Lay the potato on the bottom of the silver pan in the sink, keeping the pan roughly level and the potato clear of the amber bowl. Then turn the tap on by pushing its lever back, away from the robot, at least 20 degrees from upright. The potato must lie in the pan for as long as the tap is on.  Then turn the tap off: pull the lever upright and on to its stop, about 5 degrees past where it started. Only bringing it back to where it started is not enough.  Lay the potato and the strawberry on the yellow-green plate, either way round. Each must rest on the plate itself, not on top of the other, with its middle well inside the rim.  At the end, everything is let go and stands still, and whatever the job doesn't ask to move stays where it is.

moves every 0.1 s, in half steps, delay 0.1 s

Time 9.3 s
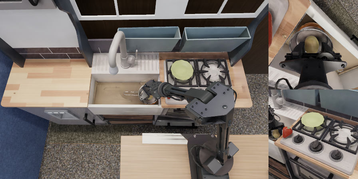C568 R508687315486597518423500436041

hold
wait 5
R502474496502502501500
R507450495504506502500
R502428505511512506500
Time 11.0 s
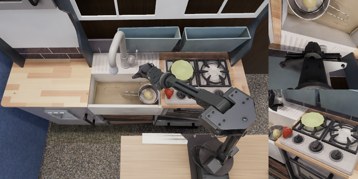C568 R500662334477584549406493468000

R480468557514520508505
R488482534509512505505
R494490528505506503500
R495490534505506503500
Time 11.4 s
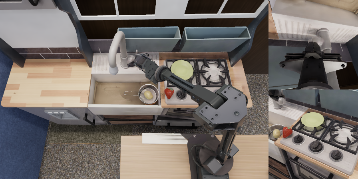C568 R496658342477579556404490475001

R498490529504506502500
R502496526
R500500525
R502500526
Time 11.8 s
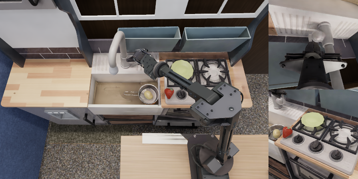C568 R496657348477578558403489477001

R501500514
R502498513
R499498513
R502498517
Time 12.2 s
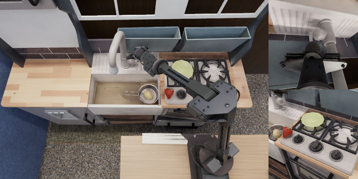C568 R496657351478578558403489477001

R502498517
R504498518
R502498513
R503498506
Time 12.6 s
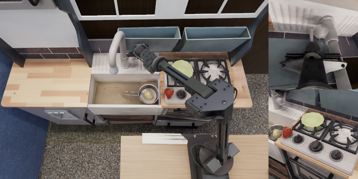C568 R496657353478578558403489477001

hold
hold
hold
R501498503500500500519
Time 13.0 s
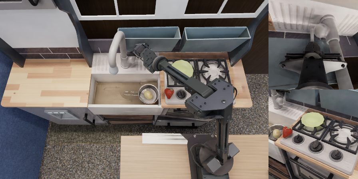C568 R496657353478578558403489477001

R501498503500500500519
R500498500500500500511
R500500500
hold
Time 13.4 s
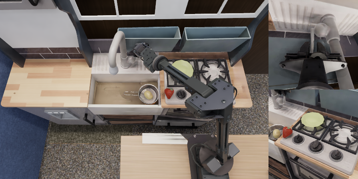C568 R496657354478578558403489478019

hold
hold
R499506502
R500510509
R499512511
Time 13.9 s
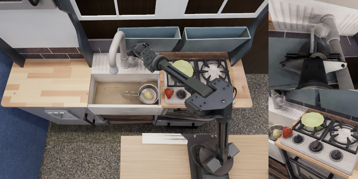C568 R496658354478578558403490477019

R500512512
R499506506500500500486
R498500504500500500486
R498500504502498501493
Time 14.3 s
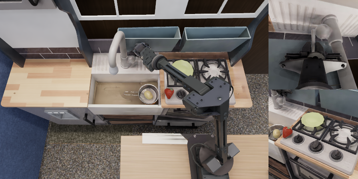C568 R497660355479579558403489478010

R496498503
hold
hold
R490494492512496500491
R483488486521494500491
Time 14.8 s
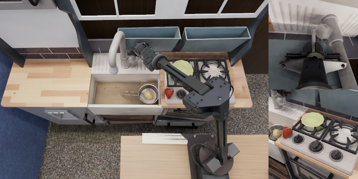C568 R496659355479578559403489480010

R483486481531492501491
R487490482537494500491
R492492482538494498491
R494494481539494496491
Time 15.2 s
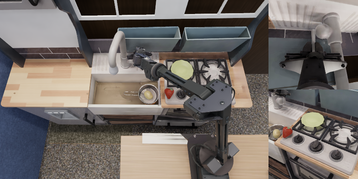C568 R496659354479563575403493479009

R494498481537494495491
R492502482532492495491
R493510484526492494491
R495506488516494495491
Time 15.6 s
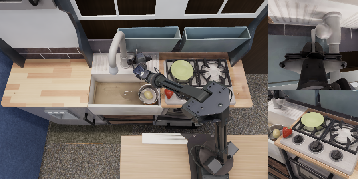C568 R496659352478545587403498477009

R495504488517494494491
R495502488525496496491
R494502490522496494491
R494502490515496494491
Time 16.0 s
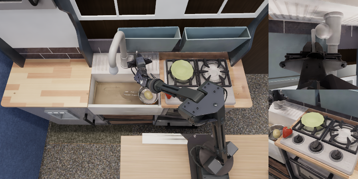C568 R496659351479534592403500477009

R496500491510496494515
R498504492506496494515
R498504492501496498511
R495504493
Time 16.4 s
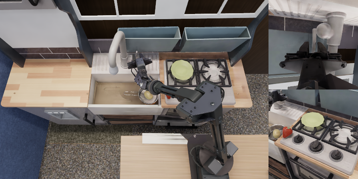C568 R497658351479530593403506476023

R497504494
R497502494
R497502494
R497502494
R497502496
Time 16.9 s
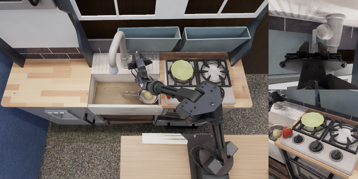C568 R497659351478530593403506476023

R496500498
hold
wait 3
R501496485492500498500
R505492471484500496500
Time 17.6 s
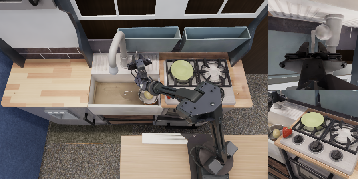C568 R497660349479532592403506475023

R510498457476496494500
R508494452474494493500
R519502460472494489522
R525506471469494490522
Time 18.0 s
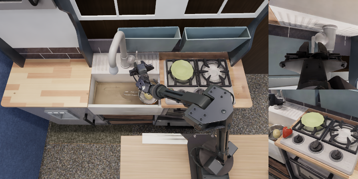C568 R499662340478551583405509470032

R523508474469494490512
R522508473472492489500
R517508473474490490500
R521510475471492491500
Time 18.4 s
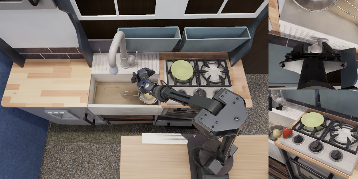C568 R501666332478570568409511459044

R523510474470494488500
R526512473470496488500
R520506479474494490500
R515500485474494493500
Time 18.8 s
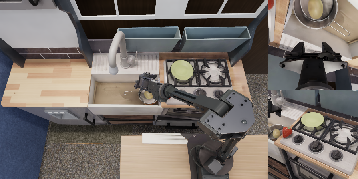C568 R504670325481585549414509449044

R517510482472494489500
R516518479470494488500
R510512490482498495500
R511508492484496496500
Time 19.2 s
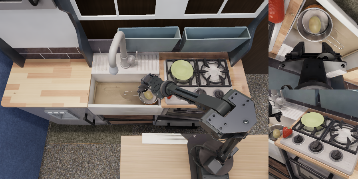C568 R506672320486594532418506444044

R515514485478494490500
R512514491482498492500
R507512495485496494500
R507512495484496496500
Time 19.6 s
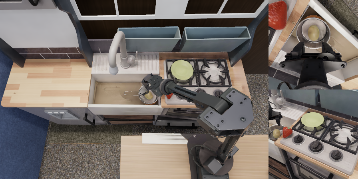C568 R508674316491598519421504439044

R506512497484498496500
R507512499489500496500
R505512503490500497500
R505514503489498496500
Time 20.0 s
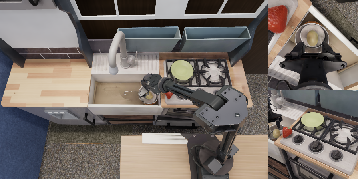C568 R509677314494599510423502436044

R504514505490498497500
R503510506492500498500
R503504506
R502500508
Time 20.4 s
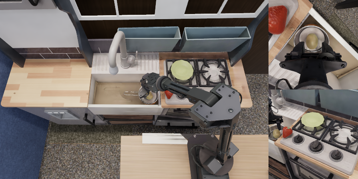C568 R509679314497600505424501435044

R503502506
R502500505
R503500506
R502498505
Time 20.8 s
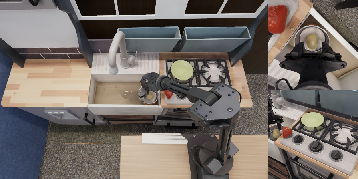C568 R509679314497600505424500435044

hold
hold
hold
R500520500
R501540498
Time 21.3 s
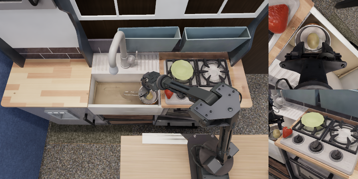C568 R509680314497600504424500436044

R501546498
R501540498
R502526496
R501514498
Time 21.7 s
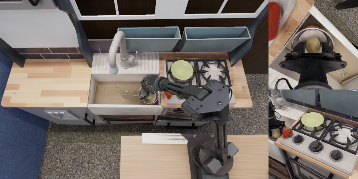C568 R509687314497600503424500436044

R500506500500500500476
R497502501500500500476
R500502500500500500486
R500502500502500501489
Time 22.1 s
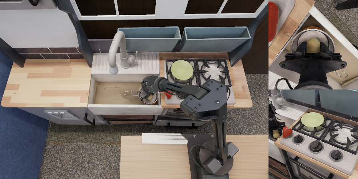C568 R510688314497600503424500436031

R498500499502500501489
R500502500500500500489
R502482501
R505460503
R506440510
R506426517
R504430518
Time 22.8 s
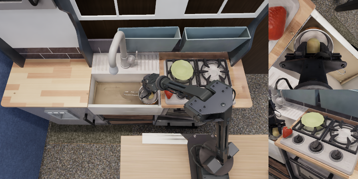C568 R511681314499600501423499436031

R503440515505500503490
R504464509
R502480505
R501490503
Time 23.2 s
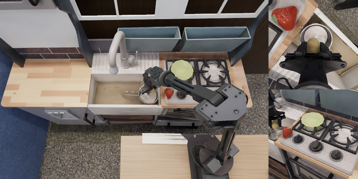C568 R511674316497600502423499436031

R501492503
R501490503
R501490503
R501494503
hold
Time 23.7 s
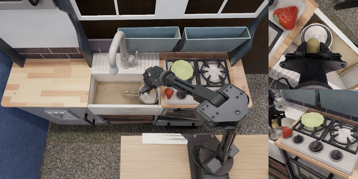C568 R511673316497600503423499436031

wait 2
R520492509501506498490
R542486519500516496490
R560480528499522493490
R568478530499526493490
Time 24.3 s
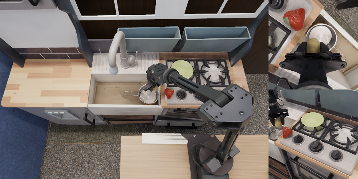C568 R518671319500600502419502441031

R564478528500526496490
R562476529500526496490
R567474532500526496490
R565476531500524496490
